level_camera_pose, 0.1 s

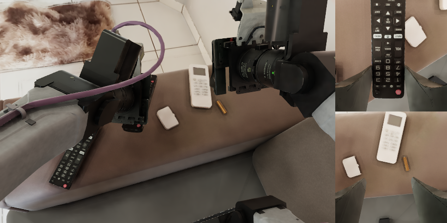R 190 398 295, -13 74 66, 97 -4 24, 68. L -1 488 242, 32 80 51, 95 -28 -15, 46. Camera 578, 13 88 45, 99 -15 0
R547600324487574566597496524068 L500622311532580551595472485046

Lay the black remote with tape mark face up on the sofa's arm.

R551596326494577564600500509068 L496624309517574565598494481030
